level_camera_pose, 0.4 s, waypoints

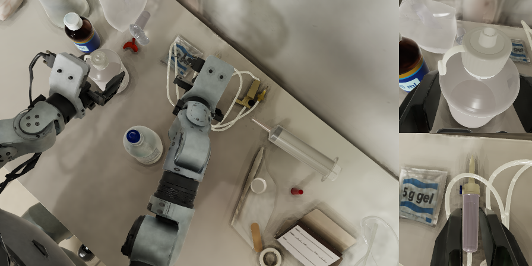R 1 730 224, 13 72 68, 87 25 -43, 14. L -173 669 232, 51 43 75, 83 -1 -56, 60. Camera 746, -1 99 17, 100 1 0
R500682306513572568587525457014 L457667308551543575583499444060

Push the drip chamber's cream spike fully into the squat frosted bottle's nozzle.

R500680305511574566589522460000 L457665308550542575583500444042
